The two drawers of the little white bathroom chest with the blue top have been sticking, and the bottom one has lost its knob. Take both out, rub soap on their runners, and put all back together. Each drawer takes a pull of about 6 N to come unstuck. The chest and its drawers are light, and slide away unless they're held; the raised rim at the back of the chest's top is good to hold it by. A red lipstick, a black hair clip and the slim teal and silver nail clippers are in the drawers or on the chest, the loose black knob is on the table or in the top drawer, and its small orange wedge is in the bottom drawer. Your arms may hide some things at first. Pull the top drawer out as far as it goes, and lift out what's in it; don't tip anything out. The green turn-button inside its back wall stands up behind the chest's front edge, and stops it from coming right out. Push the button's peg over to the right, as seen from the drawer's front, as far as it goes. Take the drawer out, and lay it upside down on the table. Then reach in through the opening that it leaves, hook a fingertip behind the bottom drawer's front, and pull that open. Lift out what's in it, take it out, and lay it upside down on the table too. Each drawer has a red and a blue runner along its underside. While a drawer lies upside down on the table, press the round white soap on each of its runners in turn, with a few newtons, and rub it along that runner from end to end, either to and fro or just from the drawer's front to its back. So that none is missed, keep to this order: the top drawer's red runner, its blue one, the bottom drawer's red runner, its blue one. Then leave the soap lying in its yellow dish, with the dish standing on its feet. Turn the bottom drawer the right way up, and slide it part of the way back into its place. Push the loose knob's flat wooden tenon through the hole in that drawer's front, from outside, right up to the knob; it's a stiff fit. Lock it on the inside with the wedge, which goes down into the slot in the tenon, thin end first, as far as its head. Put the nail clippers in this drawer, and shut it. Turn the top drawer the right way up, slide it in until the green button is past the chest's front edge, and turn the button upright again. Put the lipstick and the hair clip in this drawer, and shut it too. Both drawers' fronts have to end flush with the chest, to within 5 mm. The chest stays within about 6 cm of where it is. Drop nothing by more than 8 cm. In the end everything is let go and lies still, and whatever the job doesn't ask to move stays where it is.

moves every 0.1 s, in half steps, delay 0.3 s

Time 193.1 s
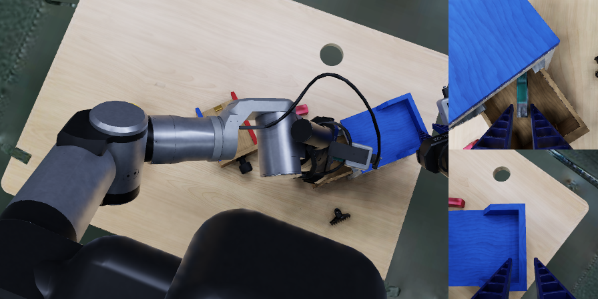C580 R594766307479581555594500535027e614674213 L555791297550587502477515404022e462704286

L461482480493472486488e429520487
L451500476493472488490
L444516465491470488493
L445518471493470488495
L465514478494484492500
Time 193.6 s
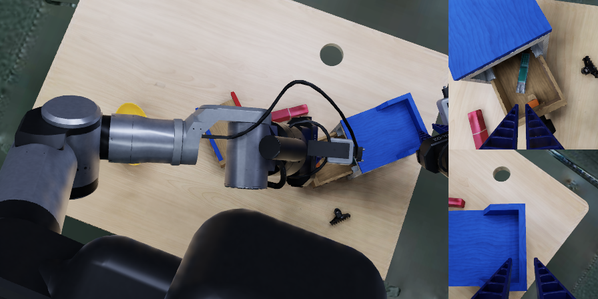C580 R594766307479581555594500535027e614674213 L546784294556582509499512401004e446706285

L473512485494486494500
L471514489494480492500
L467520484494482494500
L480512491496488496500
L492512498498490496500
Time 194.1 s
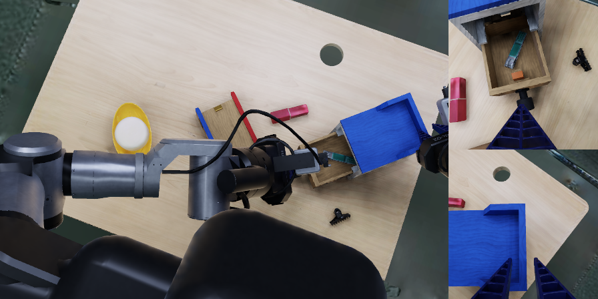C580 R594766307479581555594500535027e614674213 L536788289561578517519506402000e434712274

L498516500498488494500
L496518498496490496500
L496518500496492498500
L498514504498490498500
L498514502498490496500
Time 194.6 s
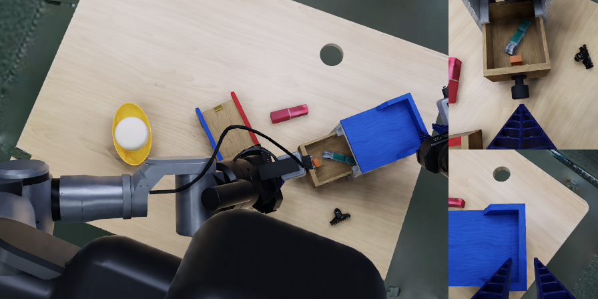C580 R594766307479581555594500535027e614674213 L533792288562576520528502404000e430715266

L498516500498492496500
L496512500
hold
hold
hold
